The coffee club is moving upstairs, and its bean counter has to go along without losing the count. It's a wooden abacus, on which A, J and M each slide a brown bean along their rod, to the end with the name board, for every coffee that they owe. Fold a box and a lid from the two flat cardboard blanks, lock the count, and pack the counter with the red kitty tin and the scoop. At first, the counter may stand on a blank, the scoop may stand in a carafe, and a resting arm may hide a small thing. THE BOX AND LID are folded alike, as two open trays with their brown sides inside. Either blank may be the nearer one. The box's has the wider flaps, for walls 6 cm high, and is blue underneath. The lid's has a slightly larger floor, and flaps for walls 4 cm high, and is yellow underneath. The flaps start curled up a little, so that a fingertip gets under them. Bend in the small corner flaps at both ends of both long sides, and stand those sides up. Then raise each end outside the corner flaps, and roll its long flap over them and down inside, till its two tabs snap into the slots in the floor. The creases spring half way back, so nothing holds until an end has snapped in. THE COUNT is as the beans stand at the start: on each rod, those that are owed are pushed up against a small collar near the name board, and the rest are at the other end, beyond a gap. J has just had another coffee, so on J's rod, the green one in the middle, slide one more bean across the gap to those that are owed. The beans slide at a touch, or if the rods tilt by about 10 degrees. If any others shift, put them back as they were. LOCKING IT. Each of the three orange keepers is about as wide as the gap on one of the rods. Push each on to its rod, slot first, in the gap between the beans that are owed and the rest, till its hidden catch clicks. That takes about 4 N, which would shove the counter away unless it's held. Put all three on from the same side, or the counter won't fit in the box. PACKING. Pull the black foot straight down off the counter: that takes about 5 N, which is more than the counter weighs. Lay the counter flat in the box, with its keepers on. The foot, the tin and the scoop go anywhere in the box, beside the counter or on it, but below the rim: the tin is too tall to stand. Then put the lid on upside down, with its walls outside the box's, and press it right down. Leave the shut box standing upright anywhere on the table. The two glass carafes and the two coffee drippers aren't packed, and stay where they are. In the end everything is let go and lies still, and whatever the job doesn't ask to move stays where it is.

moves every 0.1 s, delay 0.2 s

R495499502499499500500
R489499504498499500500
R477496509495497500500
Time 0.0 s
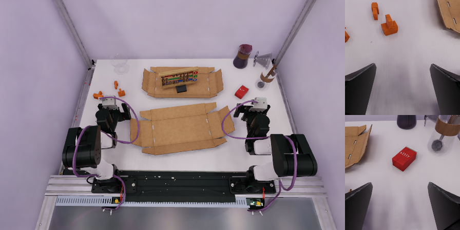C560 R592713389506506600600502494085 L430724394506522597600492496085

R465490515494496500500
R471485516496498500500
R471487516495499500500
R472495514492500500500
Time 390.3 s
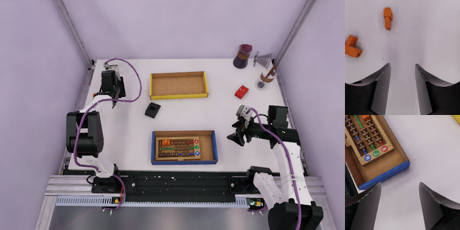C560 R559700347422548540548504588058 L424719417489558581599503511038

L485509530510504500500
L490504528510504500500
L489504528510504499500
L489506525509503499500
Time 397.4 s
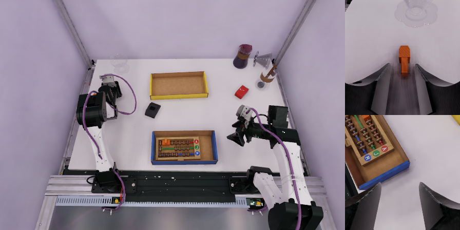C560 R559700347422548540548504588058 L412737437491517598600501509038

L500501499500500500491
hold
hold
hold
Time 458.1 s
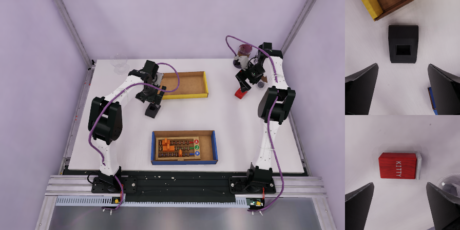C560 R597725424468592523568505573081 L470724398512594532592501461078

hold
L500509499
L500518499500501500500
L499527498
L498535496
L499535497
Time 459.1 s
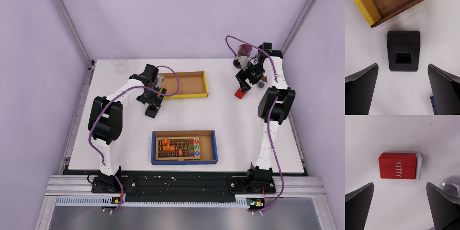C560 R597725424468592523568505573081 L471730400514592535592501461078

L498528494496500502500
L498522493496500502500
L498519493496500502500
L497519492495500502474
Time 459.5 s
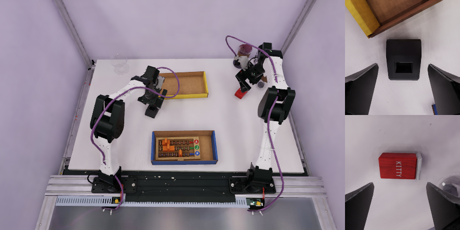C560 R597725424468592523568505573081 L472734401514592536592501460078

L497519492495500502474
L497519492495500502481
L497519491495500502500
L497519492495500502500
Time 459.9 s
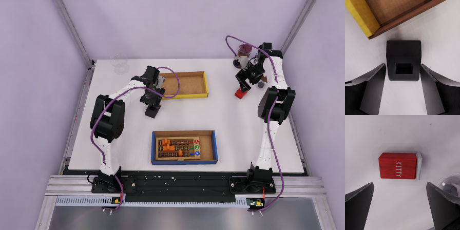C560 R597725424468592523568505573081 L472734401514592536592501460053

L497519492495500502500
L497519492495500502500
L497519492495500502474
L497519492495500502474
L497518492495500502481
L496516492496500502500
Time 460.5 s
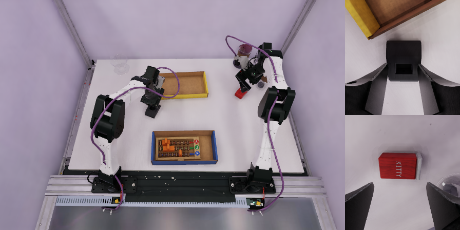C560 R597725424468592523568505573081 L472735401515592535592500460028

L496515492496500503500
L495515493496500503500
L495515493496499503500
R500505500 L495515493496499503473
R499510500 L495515493496499503473
R499515500 L496500491496498503483
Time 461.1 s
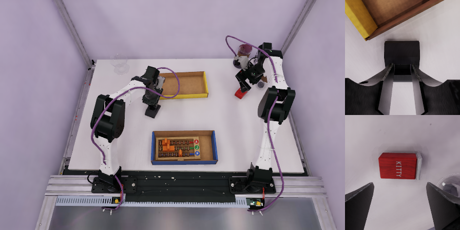C560 R597725424468592523568505573081 L472735401516592535592500460018

R498519500500501500500 L497484491497497503500
R499513502 L497483491497497503500
R499511504503501499500 L503469488498496503500
R500509505503502499500 L509457489500495502500
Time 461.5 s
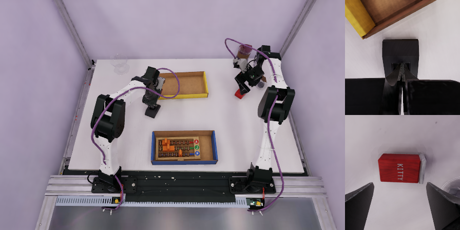C560 R597730423468592521568508573081 L472735399514594531592499460000

R500507504503502499500 L519454481501492501500
R500500504503502500500 L527454473502490500500
R500497504503502500500 L526460471503490500500
R499496502 L527464470503489500500
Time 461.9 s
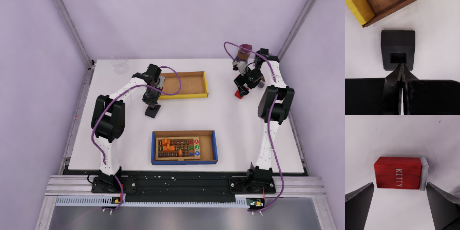C560 R597734424468592521569507572081 L475729395512595530593500464000

R499496501 L526468470503487500500
R499496501 L526472468503487501500
R499496500 L529472465503487501500
R499496500 L529471464503486500500
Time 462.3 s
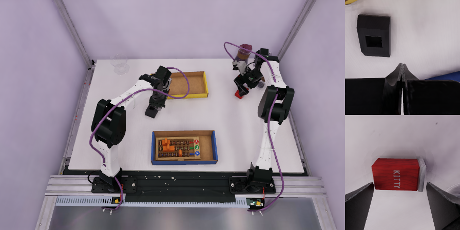C560 R597734424468592522569506572081 L484724387509595531595500470000

R499496500 L527471466503485500500
R499496500 L527470467504485500500
R499496500 L528469468505485500500
R499495501 L528469469505485500500
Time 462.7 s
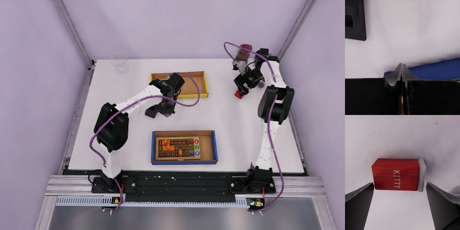C560 R597734424468592522569506572081 L494721376505595530597502477000

R499493501 L527471468505485500500
R499492502 L526475468504485500500
R500491502 L523480469503486501500
R499491502 L523487468503487502500
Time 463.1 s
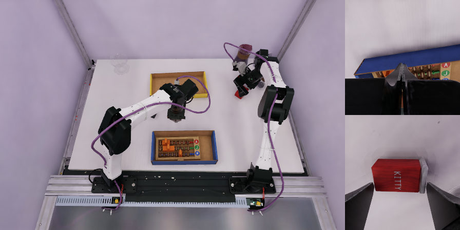C560 R597735424468592522570507571081 L505716366504594533599501486000

R499492501 L525493468502487503500
R499491501 L522498471502489504500
R499491501 L519500474502490503500
R499492501 L514500478503490503500
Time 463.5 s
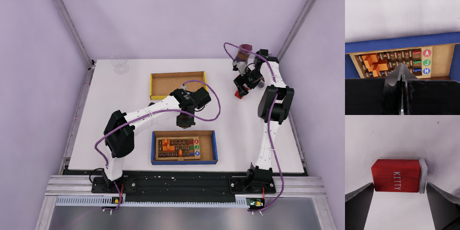C560 R597735424468592522570507571081 L514714356502594533600500493000

R499492501 L510498482504491503500
R499492501 L510497486504492502500
R500491501 L506496491504494502500
R499492501 L502498494504495502500
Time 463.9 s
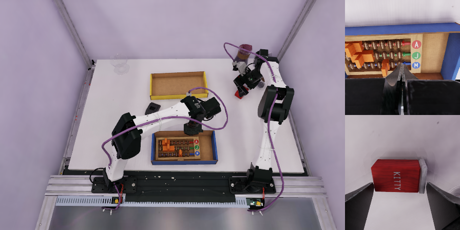C560 R597735424468592522570507571081 L520716349499595533600501498000

R499492501 L500499497504496502500
R499492501 L500501497504497503500
R500491501 L500503496504498503500
R499491501 L501506496504498503500
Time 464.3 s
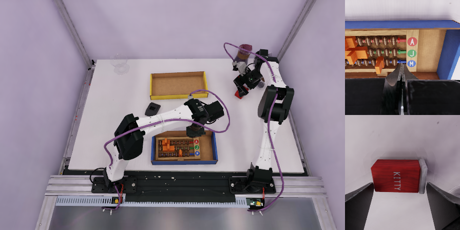C560 R597735424468592522570507571081 L521717348499594533600501501000

R500491501 L501506496504498502500
R499493501 L499505497504498502500
R499494501 L498504498503499503500
R500495501 L497501499503499503500
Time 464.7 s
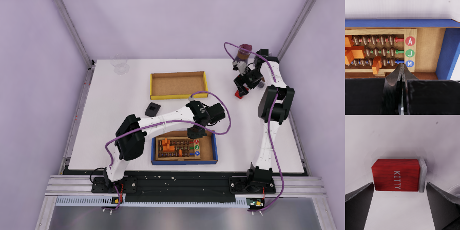C560 R597734424468592523570506571081 L522719347499594533600501502000

R499495501 L497500499503499503500
R499494501 L497499499504499503500
R499495501 L497499499504499503500
R500495501 L497499499504499503500
